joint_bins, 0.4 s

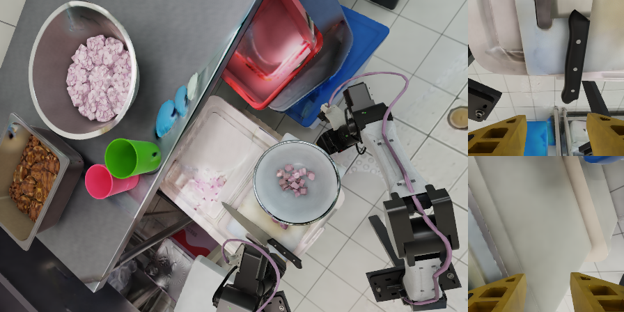R joints -4 138 97 -55 -39 -13, 422 -153 -12, -5 63 -77, 10 -77 -63, 32. L joints -33 79 57 -73 10 -69, 149 97 118, -16 -10 -98, 59 -81 -1, 45. Camera 422 -157 869, 7 31 -95, -34 -88 -32

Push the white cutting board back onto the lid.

139 113 101 149 127 142 90 130 125 131 127 128 130 123
